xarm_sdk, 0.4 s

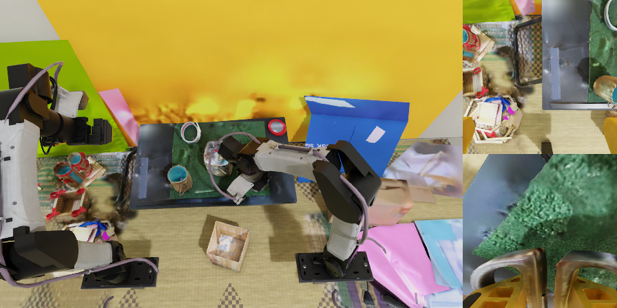R 271 -100 232, 29 -16 -95, 70 70 10, 26. L 273 348 481, 44 -3 -90, 0 -100 3, 94. Camera -153 -20 1021, 56 0 -83, -2 -100 -1
right.set_servo_cartesian([271.4, -99.6, 232.1, 174.2, 18.2, 133.3])
right.set_gripper_position(234)
left.set_servo_cartesian([272.6, 348.0, 481.5, 178.1, -26.1, 0.8])
left.set_gripper_position(850)

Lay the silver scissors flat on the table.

right.set_servo_cartesian([271.8, -114.4, 211.1, 176.4, 19.1, 134.0])
right.set_gripper_position(0)
left.set_servo_cartesian([272.7, 348.0, 481.6, 178.1, -26.2, 0.8])
